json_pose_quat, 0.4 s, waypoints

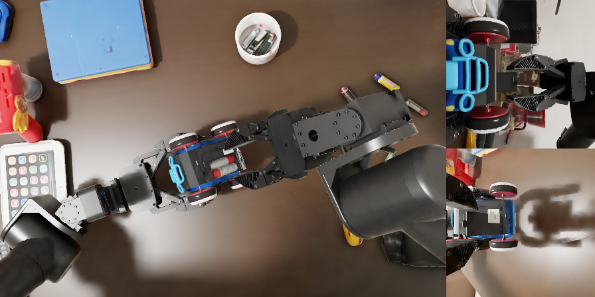R 291 1 172, -15 65 -75, -98 -22 1, 40. L 292 49 111, 25 -97 -3, -97 -25 0, 76. Camera 296 -28 857, 2 8 -100, -9 -99 -8
{"right": {"position": [0.291, 0.001, 0.172], "rotation": [0.220, -0.729, 0.584, 0.280], "gripper": 0.040}, "left": {"position": [0.292, 0.049, 0.111], "rotation": [0.426, 0.566, -0.442, 0.550], "gripper": 0.076}}

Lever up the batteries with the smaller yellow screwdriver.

{"right": {"position": [0.304, 0.015, 0.176], "rotation": [0.203, -0.743, 0.582, 0.261]}, "left": {"gripper": 0.035}}
